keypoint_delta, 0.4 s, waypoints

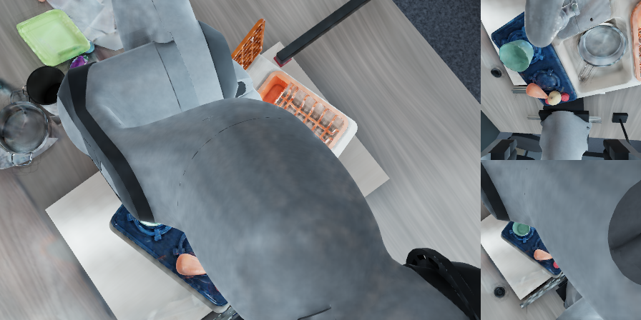R -49 827 135, 19 79 -58, 87 13 47, 67. Camera 1122, 0 98 18, 100 0 0

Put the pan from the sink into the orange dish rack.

R634592510406515570415528496
